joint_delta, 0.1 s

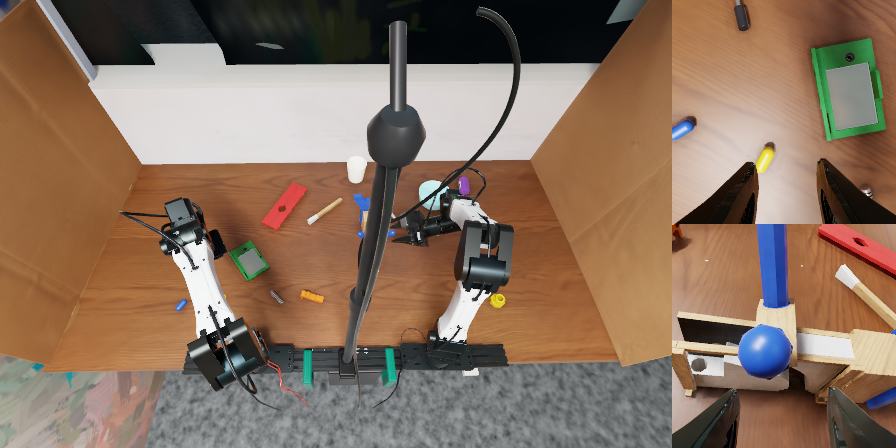R joints -8 108 72 -59 -60 -111, 340 -161 129, 10 86 -50, 97 3 24, 40. L joints 26 69 68 -66 1 -1, 240 371 215, 36 19 -91, 46 -89 0, 27. Camera -184 42 995, 55 -2 -84, -2 -100 1

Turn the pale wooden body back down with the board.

R504489491503492498499 L500500500499500500501
